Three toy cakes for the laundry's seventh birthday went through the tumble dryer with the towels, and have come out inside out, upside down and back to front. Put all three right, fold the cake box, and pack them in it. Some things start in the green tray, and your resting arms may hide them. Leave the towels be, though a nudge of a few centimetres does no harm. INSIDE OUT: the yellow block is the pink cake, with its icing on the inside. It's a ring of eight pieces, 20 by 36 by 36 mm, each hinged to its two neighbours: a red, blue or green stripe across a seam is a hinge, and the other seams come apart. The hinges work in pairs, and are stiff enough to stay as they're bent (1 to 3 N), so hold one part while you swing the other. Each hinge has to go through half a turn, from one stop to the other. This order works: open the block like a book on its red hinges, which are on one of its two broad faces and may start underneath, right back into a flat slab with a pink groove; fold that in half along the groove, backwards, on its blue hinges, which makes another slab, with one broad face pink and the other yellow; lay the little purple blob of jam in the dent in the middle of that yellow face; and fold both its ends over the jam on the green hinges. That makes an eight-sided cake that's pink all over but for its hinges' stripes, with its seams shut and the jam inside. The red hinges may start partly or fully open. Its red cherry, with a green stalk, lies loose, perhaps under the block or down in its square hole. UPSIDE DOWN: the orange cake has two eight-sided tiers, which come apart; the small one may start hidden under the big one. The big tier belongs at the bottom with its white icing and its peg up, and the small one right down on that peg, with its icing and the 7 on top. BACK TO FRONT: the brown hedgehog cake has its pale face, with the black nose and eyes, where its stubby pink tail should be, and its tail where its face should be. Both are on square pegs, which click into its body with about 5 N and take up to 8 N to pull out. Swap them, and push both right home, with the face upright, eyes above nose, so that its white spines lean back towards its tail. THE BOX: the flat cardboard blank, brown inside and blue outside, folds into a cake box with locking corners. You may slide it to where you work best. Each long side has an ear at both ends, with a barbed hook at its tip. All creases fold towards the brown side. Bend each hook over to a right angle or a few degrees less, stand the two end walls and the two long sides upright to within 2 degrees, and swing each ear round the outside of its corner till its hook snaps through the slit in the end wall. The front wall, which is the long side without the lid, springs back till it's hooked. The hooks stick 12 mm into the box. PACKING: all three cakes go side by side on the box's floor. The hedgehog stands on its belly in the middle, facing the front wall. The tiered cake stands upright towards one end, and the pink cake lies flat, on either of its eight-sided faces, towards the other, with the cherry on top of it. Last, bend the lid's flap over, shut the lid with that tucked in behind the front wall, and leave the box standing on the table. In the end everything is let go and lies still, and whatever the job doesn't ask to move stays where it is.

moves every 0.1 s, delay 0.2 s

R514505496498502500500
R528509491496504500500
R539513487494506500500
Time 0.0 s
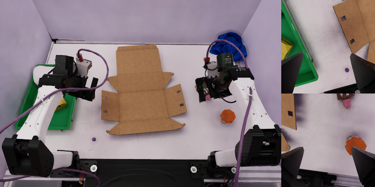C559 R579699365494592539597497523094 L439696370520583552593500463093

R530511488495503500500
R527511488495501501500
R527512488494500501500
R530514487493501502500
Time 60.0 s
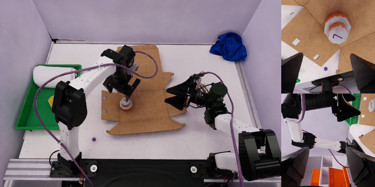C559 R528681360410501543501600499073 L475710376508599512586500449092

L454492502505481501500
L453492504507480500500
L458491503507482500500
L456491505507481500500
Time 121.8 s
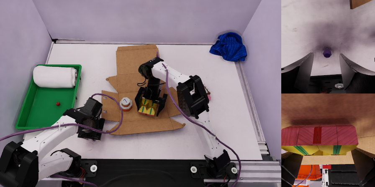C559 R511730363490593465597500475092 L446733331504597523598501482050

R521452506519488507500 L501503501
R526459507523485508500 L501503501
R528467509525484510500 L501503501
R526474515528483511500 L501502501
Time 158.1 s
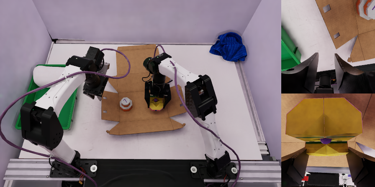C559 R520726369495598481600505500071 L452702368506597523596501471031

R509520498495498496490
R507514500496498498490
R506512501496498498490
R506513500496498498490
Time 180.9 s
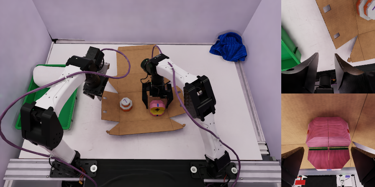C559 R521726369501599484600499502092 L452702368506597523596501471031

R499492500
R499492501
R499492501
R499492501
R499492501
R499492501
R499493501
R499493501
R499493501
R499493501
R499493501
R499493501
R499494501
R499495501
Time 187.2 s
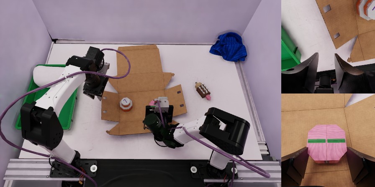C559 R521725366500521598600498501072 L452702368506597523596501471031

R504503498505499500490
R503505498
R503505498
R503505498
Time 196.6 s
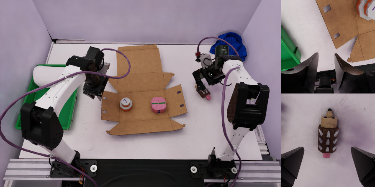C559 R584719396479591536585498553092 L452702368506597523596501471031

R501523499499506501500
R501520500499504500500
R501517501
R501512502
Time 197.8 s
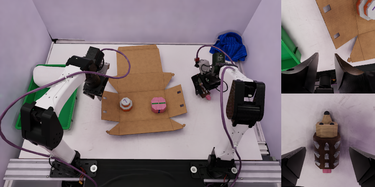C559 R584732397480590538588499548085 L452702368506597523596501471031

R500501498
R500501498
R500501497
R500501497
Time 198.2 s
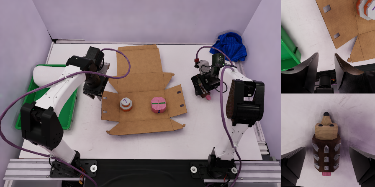C559 R584733397480590538588499548085 L452702368506597523596501471031

R500501497
R500501496
R499501496
R499501497
R499501497
R500501497
R500501497
R499501497499500500460
R499501497499500500460
R499501497499500500460
R499500497499500500460
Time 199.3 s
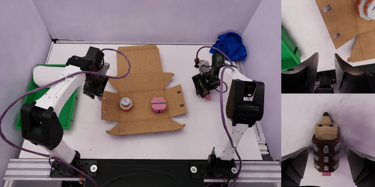C559 R584733397480590538588499547061 L452702368506597523596501471031

R499500497499500500460
R500500497499500500460
R500500497499500500460
R499500497
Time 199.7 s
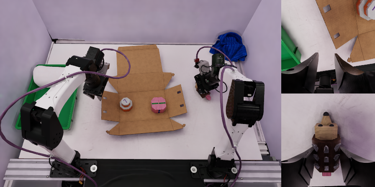C559 R584733397480590538588499547046 L452702368506597523596501471031

R499500497
R500500497
R500500497
R499500497
R500500497
R500500497
R499500497
R499500497
R500500497
R500500497
R499500497
R499500497
R499485497 L506497497499498495533
R500470497 L511494495497497491533
R500465497 L513493494497497490525
R499451499 L516490492496496488500
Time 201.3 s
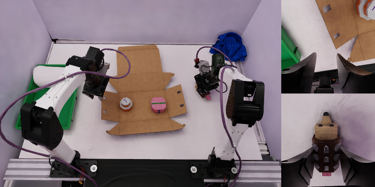C559 R584733397480590538588499547046 L453702368507597523596500471051

R498441501502501500490 L517488492496495486500
R498442500 L516487493497496487500
R490441495501505501490 L517484493497495485500
R483443488498509502490 L518482493497494484500
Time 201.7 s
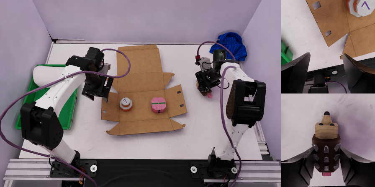C559 R584725397480591535588501547046 L456701365515597518596490473064

R482453486497510502490 L516482494498495485500
R472459482496514503490 L518480493498494484500
R465464478495519504490 L520477492497494482500
R471470481496517503490 L516479494498495485500
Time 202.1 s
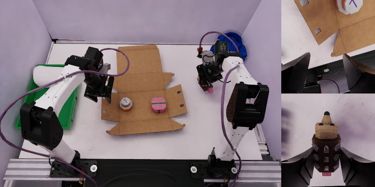C559 R581714396482592535592503539046 L461700363526596514595478478064

R468471482496519503490 L518478493498495484500
R467472482496522504490 L520478492497495483500
R462471479495526504490 L523476490497494480500
R456470477495528505490 L524475489496493479500
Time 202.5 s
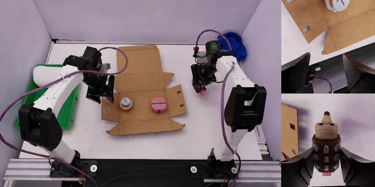C559 R572712391484594531597508525046 L464698361535593512593467482064

R455469477495529505490 L524476488496493478500
R457470477495531505490 L524479488495493478500
R459471476494531504490 L525481488494493478500
R459472475494532504490 L525481489494494478500
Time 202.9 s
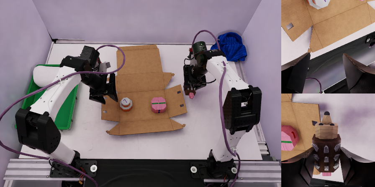C559 R559709385487596526599513502046 L470692359548587511587453489064

R459472475493532504490 L525480490494494477500
R459473475493532504490 L525480489494494477500
R460474475493532504490 L526479489495494477500
R461477474492531504490 L526478490495494477500
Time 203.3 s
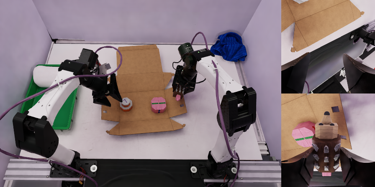C559 R543705378490597521594516471046 L477689355563577508578437499064

R461480473491531504490 L527477490495494477500
R461482473490531504490 L527476491495495477500
R473486481492524502490 L521480493497497481500
R476488482492522502490 L522481495497498482500
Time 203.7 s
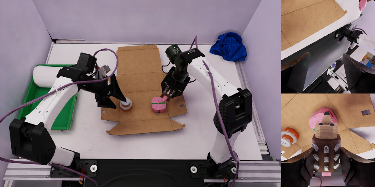C559 R532701373491598517584517449046 L481686353573568509568427508064

R478489483492520502490 L521483496498498483500
R477488482493519502490 L522485496498498484500
R481488484494513501490 L517486496499499487500
R483489485495512501490 L516488501500500489500
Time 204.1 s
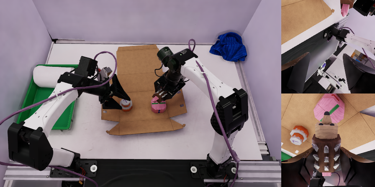C559 R524700369491599513571516431046 L486684351580559510557419514064

R487490487495511501490 L515491504501501491500
R488491487495510501490 L515496504501501493500
R488490487495508501490 L514499503500502494500
R489490487496507501490 L513502503499501495500
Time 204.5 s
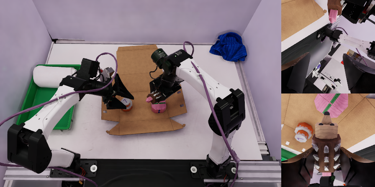C559 R519699367491599511562514423046 L490682352584553512552416516064

R490490488496506501490 L512503504499501495500
R490490487496505501490 L511504504499501496500
R490490487496505501490 L511504504499501496500
R492491489496504501490 L509504503499501497500
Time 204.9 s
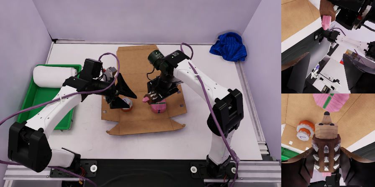C559 R515699366491599510556513418046 L494682353585551512549414516064

R495491490497502500490 L506503502499501497500
R498492491 L504502501
R499492492 L503502501
R499492491 L502503500
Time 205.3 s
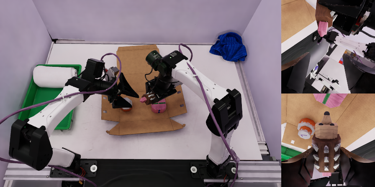C559 R514698365490599509552513416046 L495683354586550512548414516064

R499492491 L502503500
R499492491 L502503499
R499492491 L502503499
R499492491 L502503499
R499492491 L502503499
R499493493 L502503499
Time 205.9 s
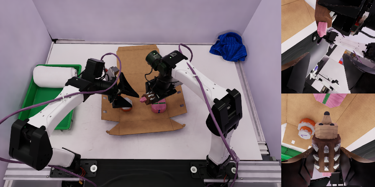C559 R513698365490599509552513416046 L495683354586550512548414516064

R501495494 L502502499
R502498497 L502500499
R502499498 L502499499
L501498499
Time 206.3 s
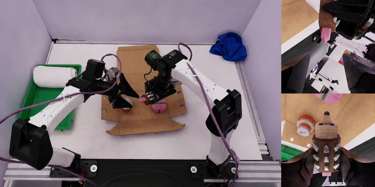C559 R513696364490599508553512416046 L495684354586550511548414517064

L501499499
L501499498
hold
hold
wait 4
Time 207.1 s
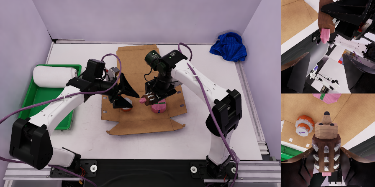C559 R513696363491599507553511416046 L496684354586549511547413516064

hold
hold
hold
hold
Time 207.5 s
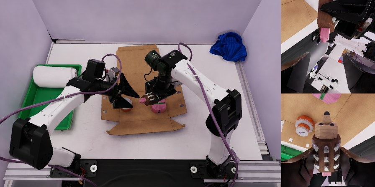C559 R513696363491599507553511416046 L496683354587549510547413516064

L506506503
L512511504501500499500
L512511505
L512510508
L511506512
L511505513503498500500
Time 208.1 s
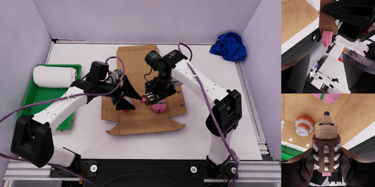C559 R513696363491599507553511416046 L499687353587548508546413517064

L509505512502498501500
L507505512502498501500
L505503513503497501500
L506502513503497501500
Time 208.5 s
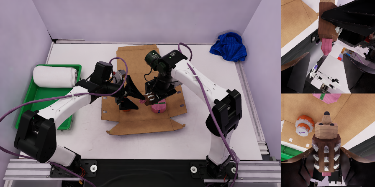C559 R513696363491599507553511416046 L502689354588547507545412517064

L507502513504497501500
L507502513504497501500
L505500513504497502500
L503499512503496502500
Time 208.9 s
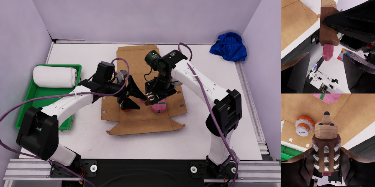C559 R513696363491599507553511416046 L504690355588547506545412517064

L501497511503496502500
L501495511504496501500
L501495511504497501500
L501495510504497501500
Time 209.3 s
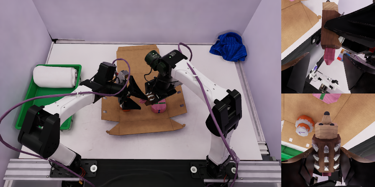C559 R513696363491599507553511416046 L504691356588547506545413517064

L500496510504497501500
L500496510504497501500
L500496510504497501500
L500496510504497502500
L500496509504497502500
L501496509503497501500
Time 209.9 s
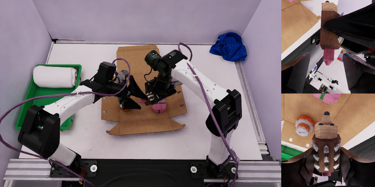C559 R513696363491599507553511416046 L505691356588547506545412517064

L501496508503498501500
L501495508503498501500
L501495508503498501500
L501495508503498501500
L501495508503498501500
L501495508503498501500
L500495507503498501500
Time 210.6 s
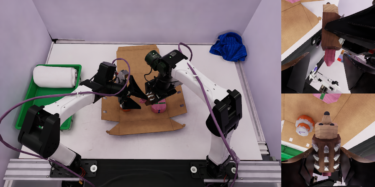C559 R513696363490599507553511416046 L505691356588547507546413517064

L500496504
L499499502
hold
hold
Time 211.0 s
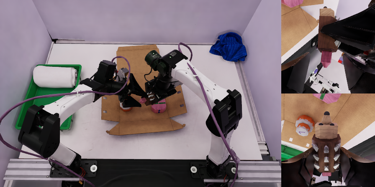C559 R513696363490599507553511416046 L505690358587547510546412516064

hold
L500499499500500500460
L500499499500500500460
L500499499500500500460
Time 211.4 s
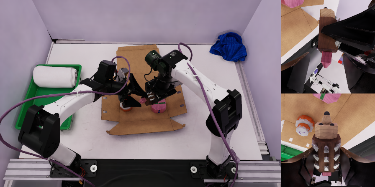C559 R513696363490599507553511416046 L505690358587548510546413516055

L499499499500500500473
L499499499500500500477
L498502498499500500483
L499502498500500500483
